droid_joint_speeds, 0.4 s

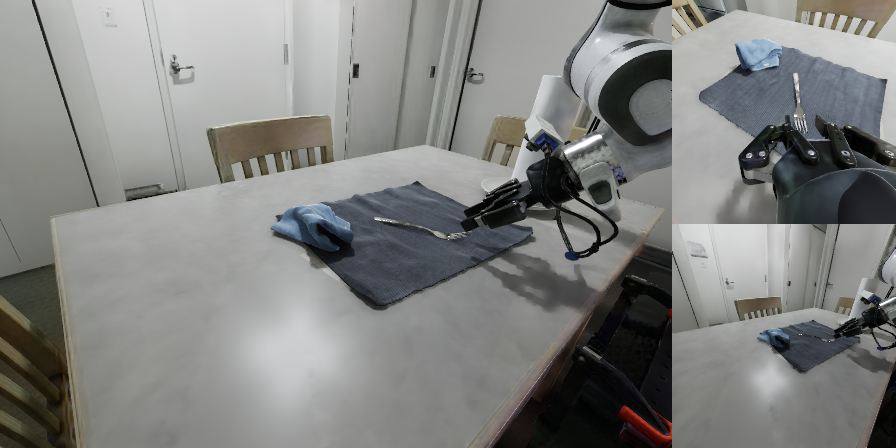R joints 31 18 -40 -158 136 131 17, 433 -25 55, 68 31 -67, 42 -91 1, 49. Camera 188 516 310, 67 -58 -46, -64 -77 5

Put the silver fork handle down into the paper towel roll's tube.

[-0.02, 0.10, 0.05, 0.05, 0.05, -0.05, 0.00, 0.45]
